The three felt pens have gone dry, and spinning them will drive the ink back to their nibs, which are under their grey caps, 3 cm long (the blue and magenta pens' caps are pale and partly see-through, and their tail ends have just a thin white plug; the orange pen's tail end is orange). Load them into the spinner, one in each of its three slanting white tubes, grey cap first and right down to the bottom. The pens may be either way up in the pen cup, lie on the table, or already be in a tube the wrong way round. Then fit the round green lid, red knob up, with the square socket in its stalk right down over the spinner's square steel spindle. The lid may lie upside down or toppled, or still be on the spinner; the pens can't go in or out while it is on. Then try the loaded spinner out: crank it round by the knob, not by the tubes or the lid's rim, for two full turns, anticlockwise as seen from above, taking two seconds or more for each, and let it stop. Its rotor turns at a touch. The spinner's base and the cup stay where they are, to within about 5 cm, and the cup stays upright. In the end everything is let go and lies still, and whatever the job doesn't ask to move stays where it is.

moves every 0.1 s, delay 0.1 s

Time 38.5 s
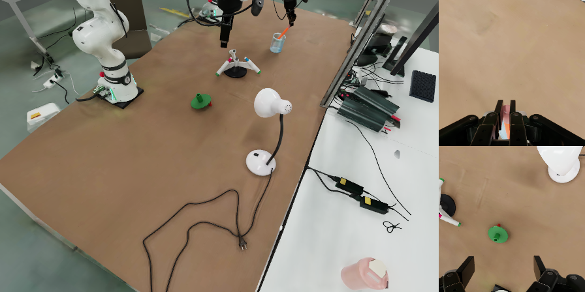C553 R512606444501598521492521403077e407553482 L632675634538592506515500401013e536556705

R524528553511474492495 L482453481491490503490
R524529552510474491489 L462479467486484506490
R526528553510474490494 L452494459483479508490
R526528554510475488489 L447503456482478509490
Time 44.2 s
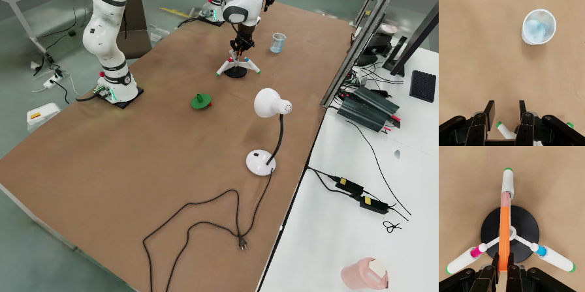C553 R540685553495596528599500517013e440571501 L576653622499600499566500425036e516549721

L501501503
hold
hold
R501505502
R501510505501499500490
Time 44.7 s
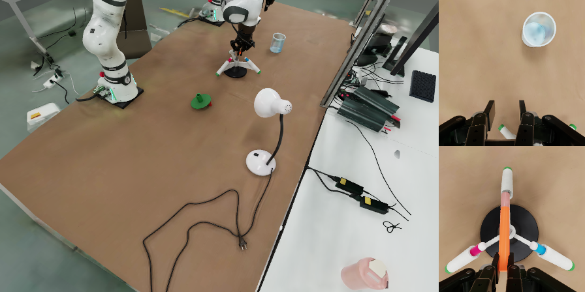C553 R541685552495596528599500517013e440571501 L577653624500600500565500424036e516549721

R501514507
R501513506
R500506506498500499490
R499501508494500499490
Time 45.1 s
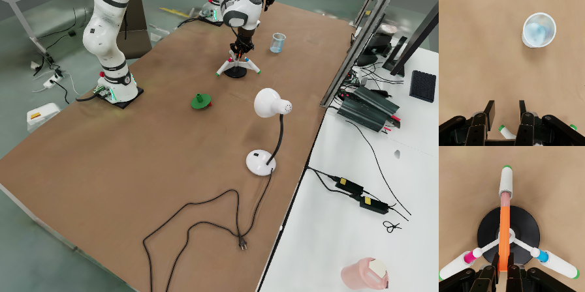C553 R541690555495596528598500518013e442573502 L577653624500600500565500424036e516549721

R497494514486500497490
R495488519480500496490
R493499526486501497490
R494513528495501499490
